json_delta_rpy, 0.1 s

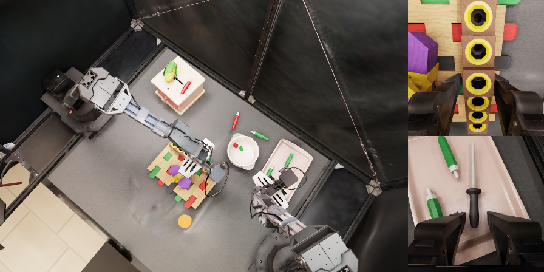R 206 -297 18, 56 -18 -81, -27 -96 2, 27. L 88 -9 38, 1 0 -100, 100 -2 1, 39. Camera -63 -174 1107, 22 18 -96, 61 -79 -1

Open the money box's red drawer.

{"right": {"position": {"x": -1.9, "y": 0.6, "z": 8.2}, "grip": 0.45}, "left": {"position": {"x": 0.2, "y": 0.2, "z": 6.1}, "grip": 0.60}}
